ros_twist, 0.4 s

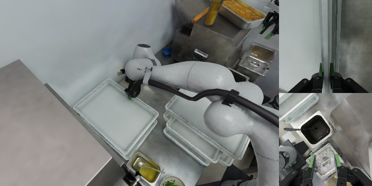R 320 -390 434, 15 21 -97, 82 -57 0, 45. L 739 274 134, 0 35 -94, 5 -93 -35, 17. Camera 352 625 910, 38 -43 -82, -75 -66 0

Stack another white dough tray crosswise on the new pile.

right_twist: {linear: {x: 0.000, y: 0.000, z: 0.000}, angular: {x: 0.00, y: 0.00, z: 0.00}}
right_gripper: {position: 0.045}
left_twist: {linear: {x: -0.123, y: -0.062, z: 0.203}, angular: {x: 0.00, y: 0.01, z: -0.23}}
left_gripper: {position: 0.000}
